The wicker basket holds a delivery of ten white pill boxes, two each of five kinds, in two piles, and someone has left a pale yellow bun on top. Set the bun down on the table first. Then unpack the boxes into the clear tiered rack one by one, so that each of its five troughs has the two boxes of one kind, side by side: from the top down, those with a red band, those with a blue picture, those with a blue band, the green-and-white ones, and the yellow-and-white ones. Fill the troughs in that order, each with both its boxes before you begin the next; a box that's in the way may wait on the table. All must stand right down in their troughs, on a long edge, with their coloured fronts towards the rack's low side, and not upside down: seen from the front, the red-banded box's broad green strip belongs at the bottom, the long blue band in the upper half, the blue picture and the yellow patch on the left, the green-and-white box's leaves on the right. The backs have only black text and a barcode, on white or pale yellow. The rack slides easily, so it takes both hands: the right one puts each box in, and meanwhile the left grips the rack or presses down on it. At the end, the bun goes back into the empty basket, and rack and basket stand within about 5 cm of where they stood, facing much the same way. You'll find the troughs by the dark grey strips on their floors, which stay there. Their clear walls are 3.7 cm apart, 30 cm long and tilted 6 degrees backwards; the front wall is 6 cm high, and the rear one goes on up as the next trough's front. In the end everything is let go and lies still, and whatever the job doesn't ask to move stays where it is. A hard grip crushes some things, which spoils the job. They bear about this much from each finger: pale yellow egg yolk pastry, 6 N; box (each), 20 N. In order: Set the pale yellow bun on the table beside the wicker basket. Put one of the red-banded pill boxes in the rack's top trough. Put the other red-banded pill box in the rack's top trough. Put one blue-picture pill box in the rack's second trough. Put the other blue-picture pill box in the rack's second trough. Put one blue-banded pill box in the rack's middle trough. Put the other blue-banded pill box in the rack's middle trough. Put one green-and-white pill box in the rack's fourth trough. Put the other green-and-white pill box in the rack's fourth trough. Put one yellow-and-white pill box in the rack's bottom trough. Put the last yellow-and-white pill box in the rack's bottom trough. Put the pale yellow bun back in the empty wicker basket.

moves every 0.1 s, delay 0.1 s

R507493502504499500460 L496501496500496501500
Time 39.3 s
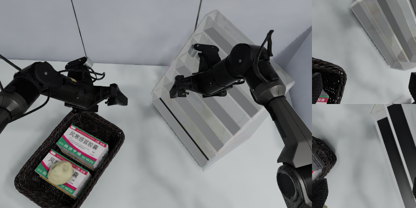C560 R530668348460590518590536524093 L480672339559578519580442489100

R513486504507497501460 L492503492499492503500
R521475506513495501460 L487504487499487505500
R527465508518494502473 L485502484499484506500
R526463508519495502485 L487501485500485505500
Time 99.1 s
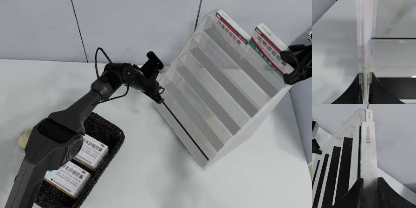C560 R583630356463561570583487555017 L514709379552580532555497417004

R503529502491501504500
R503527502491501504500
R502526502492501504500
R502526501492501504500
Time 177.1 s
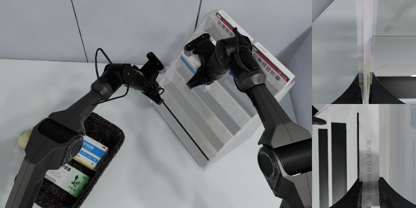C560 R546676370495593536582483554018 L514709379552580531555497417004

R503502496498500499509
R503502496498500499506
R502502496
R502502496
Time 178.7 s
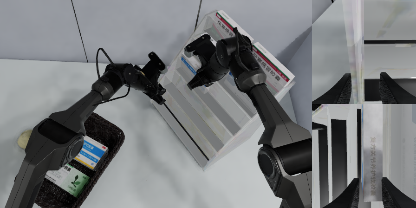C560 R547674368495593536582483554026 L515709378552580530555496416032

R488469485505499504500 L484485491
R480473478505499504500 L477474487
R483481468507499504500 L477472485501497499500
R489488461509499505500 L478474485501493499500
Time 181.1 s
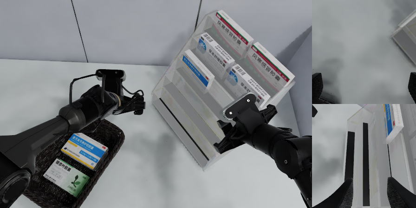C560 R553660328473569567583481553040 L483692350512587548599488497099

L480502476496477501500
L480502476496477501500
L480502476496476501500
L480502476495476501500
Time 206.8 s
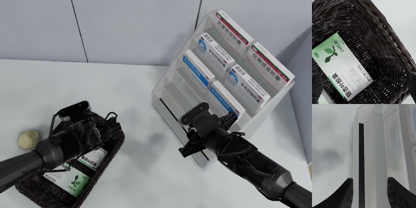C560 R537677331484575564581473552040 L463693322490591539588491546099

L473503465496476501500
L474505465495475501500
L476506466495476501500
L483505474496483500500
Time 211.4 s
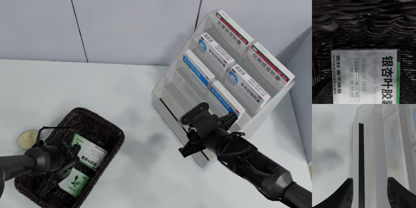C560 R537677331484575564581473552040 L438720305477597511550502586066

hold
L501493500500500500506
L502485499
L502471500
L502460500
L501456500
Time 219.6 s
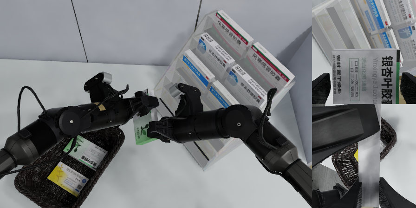C560 R505657314432571520573564522018 L503657331568556548566425494081

hold
hold
R504503501 L497497498
R509507503 L493495496501501501500
R515513509502499494500 L492502502504504504500
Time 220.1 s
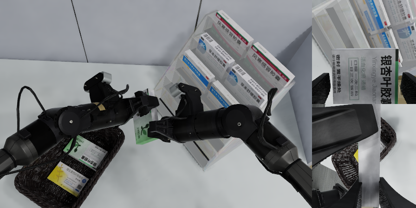C560 R507657316432571520573564523018 L502655331568554549565425493081

R520518512503497489500 L493512509507508507500
R522520517504495482500 L489522513510512511500
R523519522507493478500 L487529514511514512500
R523517524508493476500 L488533517511515513500
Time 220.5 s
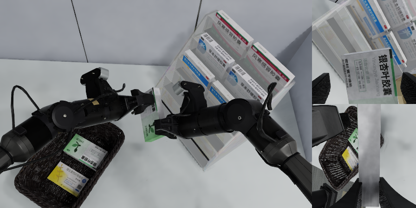C560 R513663321444580520582549530018 L498659336568555549571434476081

R523516524508494476500 L492535520512516513500
R523516524507494476500 L499536524512516513495
R523515524507494476500 L504536527512516512495
R515511515505496483500 L505524518508511508492
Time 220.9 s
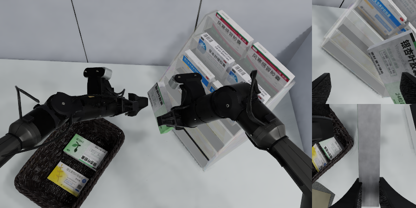C560 R520668329462589523588528538018 L497669343567558546574448458077

R515510515505496483500 L506523519508511507492
R516511517506495481500 L507525523510512508492
R513508514505496485500 L506521519508511507492
R515509516505496483500 L507524520508511507492
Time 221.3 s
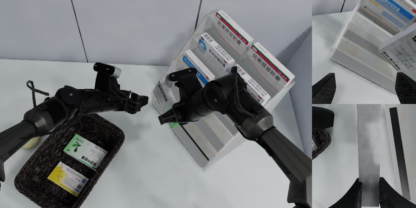C560 R525671334478594527589508545018 L498677351567559545573462443064

R516509517506496482500 L508526523509512508492
R513507514505496484500 L507522519507510506492
R515508516506496483500 L507525520508511507492
R516508518506495482500 L509526523509512508492
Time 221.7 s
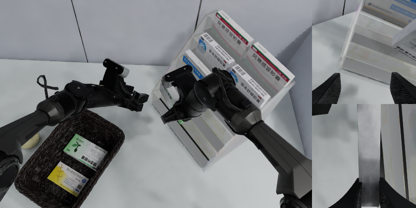C560 R529674339491595530587493549018 L499683358566561544569473433054

R513506515506496485500 L509522519507511506492
R511505513505497487500 L509525520507511507492
R509503511504497489500 L509526521508512507492
R507502508503497491500 L508524519508511507492
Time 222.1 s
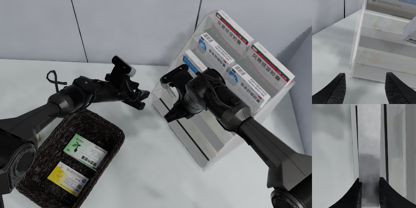C560 R533676344504594535583477551018 L502692367566562544562488423041

R505501505503498494500 L509523516506509506492
R502499502502499496500 L511520513504507504492
L512518511502506503494
L511516509501505502500
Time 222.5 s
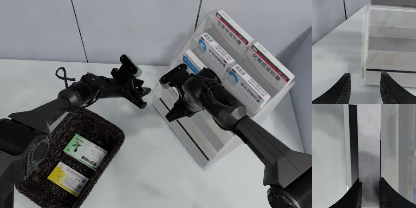C560 R534677345507593536581474552018 L504697373565562543558496419031

L509513505501504502500
L509511502500503501500
L511509500499503500500
L512509500
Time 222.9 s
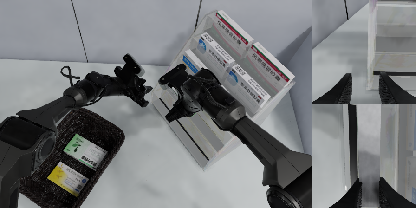C560 R534676345508593537580472553018 L505700376565562544557498418031

L512509499
L512509498
L512508498
L510507497
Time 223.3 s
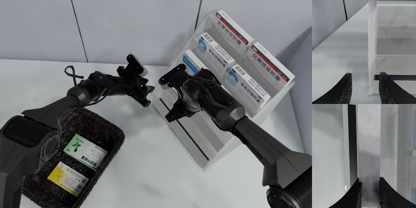C560 R534676345508593537581472552018 L507701377565562543556499417031

L508505497
L506504496
L505504496
L505504495
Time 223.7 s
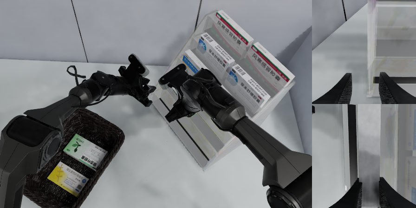C560 R534676345508593537581472552018 L508701377565562543556499417031

L505504495
L505504496
L504503497
L502501497
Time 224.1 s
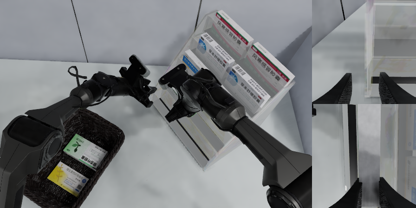C560 R534676345508593537581472552018 L509703376565563542556497417031

L501500498
hold
hold
hold
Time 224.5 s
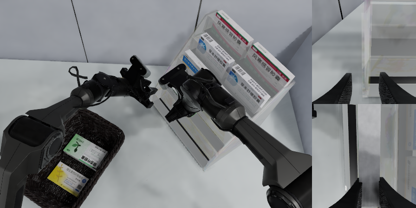C560 R534676345508593537581472552018 L509703376566563541555497417031

R501501505 L504503502
R502501510 L509506504501501499500
R503503520 L514510506
R505504527 L516513508
R507505532 L514511508
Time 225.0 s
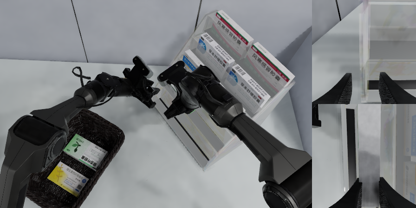C560 R534677351508592538581471552018 L513706378567562541554497416031

R507505533 L510508507
R505504526 L504504505500499500495
R505503520 L501502504501499500495
R503507511498499501500 L500500503501499500492
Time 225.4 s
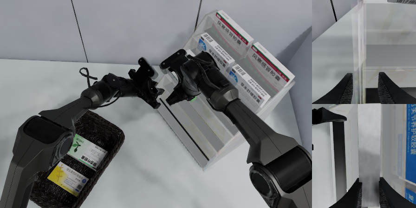C560 R535678359509592537581471552018 L515707378567562540554496416027

R503511505497499501500 L499500503501499500492
R503519503495500501500 L499500502500499500492
R503525503493500501500 L499500502500499500492
R503526504493501502500 L500500502501499500493
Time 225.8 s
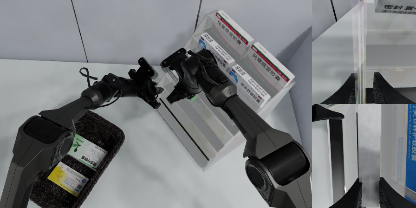C560 R536684361509594532581474553018 L515707379567562540554496416014

R503523504494501502500 L500500502501500500494
R502520504495501502500 L500500501500500500495
R502518504496500501500 L500500500500500500495
R501514503496500501500 L500500499500500500495
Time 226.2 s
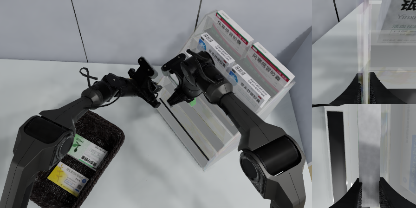C560 R537690361509596527581477553018 L515707379567562542555497416004

R501511503497500502500
R501507502
R501503501
R501502501500500501509 L501500498500501500506
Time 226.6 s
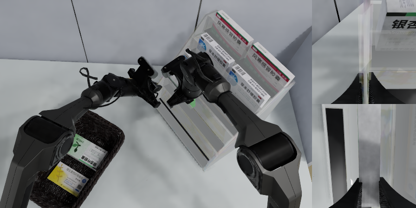C560 R537693361509596525582479553018 L515707380567562542555497416004

R501501501500500501509
R501501501500500501506
hold
hold
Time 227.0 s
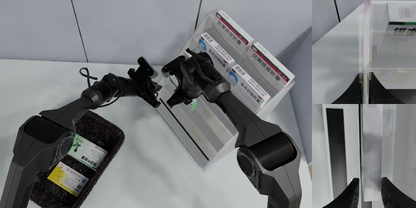C560 R537693361509596525582479553026 L515707380567562542555497417004

hold
L501500499500501500528
L501500499500501500528
L500500500499500500518
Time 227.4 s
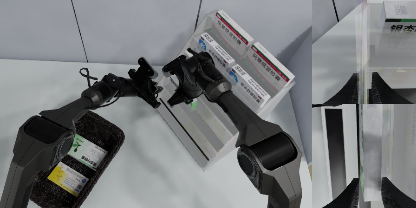C560 R537693362508596525582479553026 L516708378567562540553497415029

L498499503
L497499504
L497499504
L498498504
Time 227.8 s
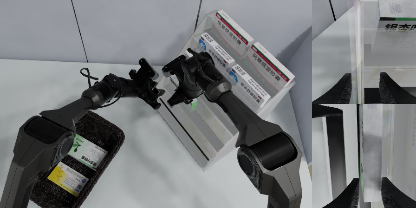C560 R537693362508596525582479554026 L516708378567562540553497415032

R499496499501499501500 L498499503
R498490498502499502500 L498499503
R494482495504499503500 L494497500
R491474492506499504500 L490494497
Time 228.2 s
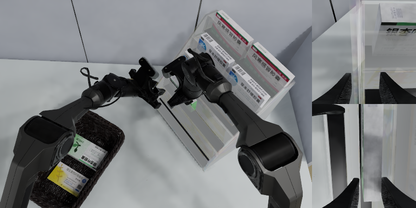C560 R537691361507596526582480554026 L515707378567562540553496416032

R486476482506499504500 L480488488
R479481474505499503500 L471484483
R481488478503500502500 L475486486
R492489474505499503515 L477486485501504502500
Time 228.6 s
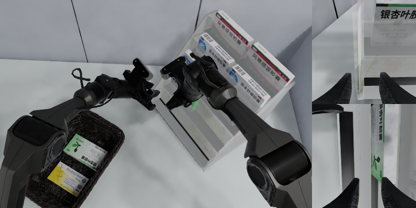C560 R532686353503596529582481554030 L508703374567563541554497416032

R503488469508499504515 L477487480500507505500
R507488470509499505508 L479488478500509506500
R508486469510499506500 L479489477500511508500
R509486468511498506500 L478490476500512510500
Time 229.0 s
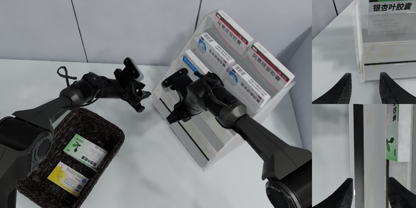C560 R535684342497593536582481554041 L501698368566567535545502411032

R510486466511498506500 L478491475499512510500
R511486465512498506500 L477490474499513511540
R512486464512498506500 L477490473499514511540
R511486466511498506500 L477491474498513511540
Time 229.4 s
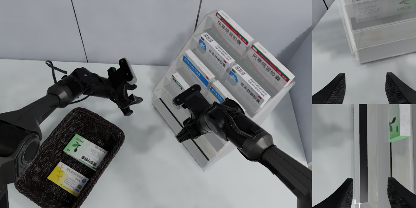C560 R539680330491588546582481553041 L494694361562574526531507405071

R510487471510498506500 L474491471498515513534
R508488475509498505500 L471491468498516514522
R504491484507498504500 L478494475499513511508
R501493493505499502500 L476500473499513511500
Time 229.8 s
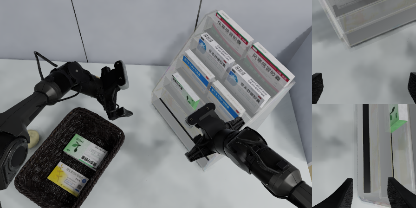C560 R542678322486584552583481553041 L487690354556581517517509402099

R499495499503499501500 L473505471499515513500
R498496501 L468508466499519515500
R498496501 L466509464499520516500
R498496501 L466510464499520516500
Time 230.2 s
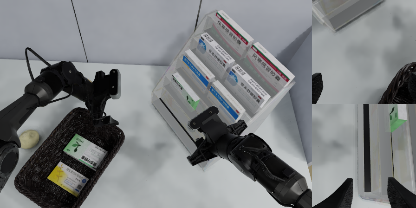C560 R542677322485583553582481553041 L477691344544589507495510401099

R499497500 L466510464499520516500
R499498501 L465511464499521516500
L466510466499520515500
L475508474499515512500
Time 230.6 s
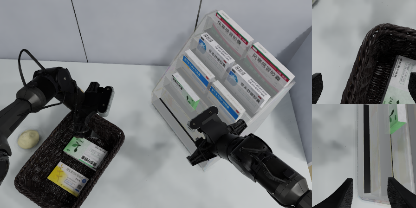C560 R542676322485583554582480553041 L467694334529596499473508404099

L478507478499512510500
L481507480498510509500
L483507480498510508500
L485506482498509507500
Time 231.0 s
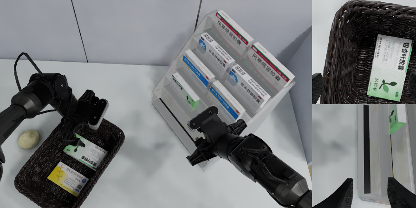C560 R542676322485583554582480553041 L461695330521598497464505407099

L488505484499508506500
L491504486499507505500
L493504486498507504500
L494504487498507503500
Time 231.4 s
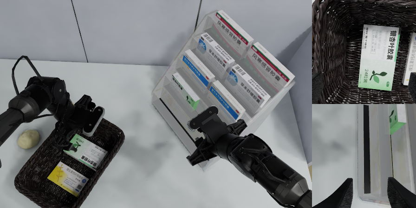C560 R542676322485583554582480553041 L458696327515599496459503409099

L494504487498506503500
L494504487498506504500
L495504489498505503500
L498503491498504502500
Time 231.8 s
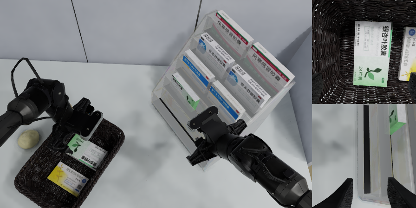C560 R542676322485583554582480553041 L456696325512599495455501411099

L499503492498503501500
L500502493
L500502493
L500502493
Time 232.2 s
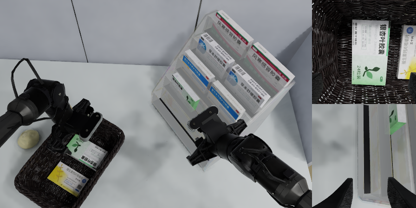C560 R542676322485583554582480553041 L456696325511599495454501411099

L500502494
L501501496
hold
hold
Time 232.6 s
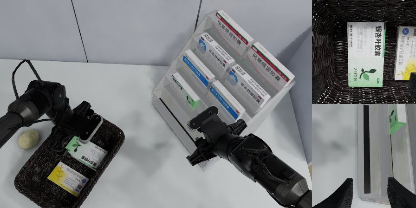C560 R542676322485583554582480553041 L456697323511599493453499412099

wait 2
R500500500 L503505496502500498495
R500499500 L506509492504501496495
L510522491505502494492
L515531493507501493492
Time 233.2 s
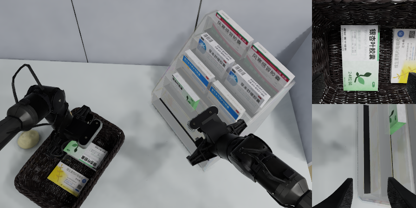C560 R542676322485583554582480553041 L457701319513599494450502413091

L513526497506500494492
L512529501504499496492
L511535504502499497494
L509531504
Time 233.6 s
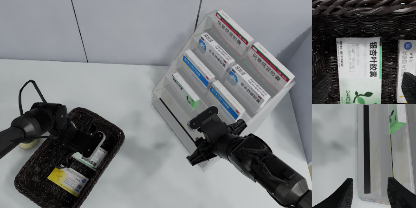C560 R542676322485583554582480553041 L460711318517598498450507414081

L508528504
L507524504
L506521503
L505517502
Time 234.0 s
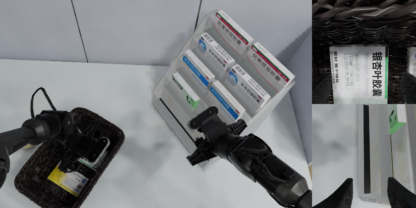C560 R542676322485583554582480553041 L461717318518598498450507414081

L503511502
L502507501
L501505502500499500495
L501504502501499500495
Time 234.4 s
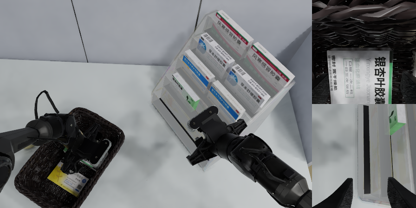C560 R542676322485583554582480553041 L462719318518598498450508414078

L501504502501499500492
L501503502501499500492
L501503502500499500492
L501502501500499500492
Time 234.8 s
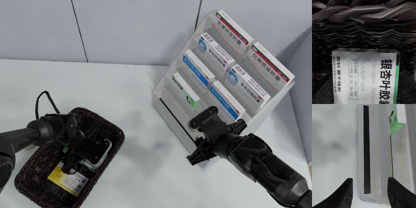C560 R542676322485583554582480553041 L462719318518598499450508414068

L501501500500499500494
hold
hold
hold
